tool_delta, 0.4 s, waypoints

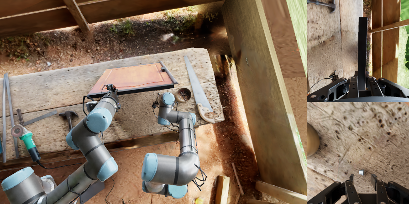R 32 1395 358, -18 96 19, -73 0 -69, 47. L -178 902 272, 1 82 57, -12 -56 82, 20. Camera 1457, 0 97 25, 100 0 0

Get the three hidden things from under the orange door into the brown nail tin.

R500502546500500500501 L500500500500500500480
